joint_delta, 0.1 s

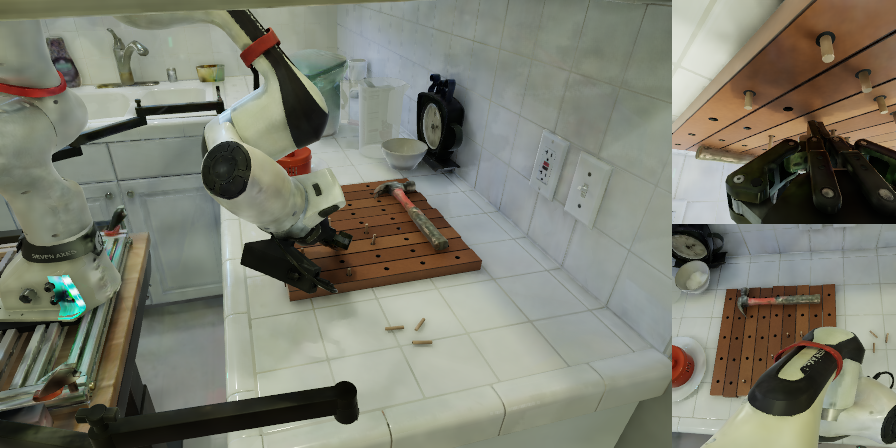R joints -18 7 -10 -141 75 135 -135, 496 -127 42, 50 49 -71, -70 71 0, 4. Camera 344 -796 500, 19 83 -52, 97 -23 0

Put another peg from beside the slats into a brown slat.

R499501500496500502497496
